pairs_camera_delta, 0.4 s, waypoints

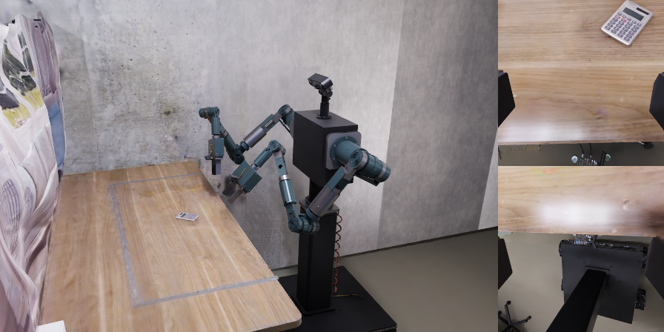R -153 27 2078, 2 100 -1, -27 1 96, 80. L -85 124 1856, -67 74 6, -29 -33 90, 80. Base. Camera 867, 0 -94 -34

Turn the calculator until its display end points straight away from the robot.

R: position x=+0 y=+0 z=+0 | L: rotation rx=+0.0 ry=+0.0 rz=+0.1 | base forward=+20 left=-1 turn_left=+0.0
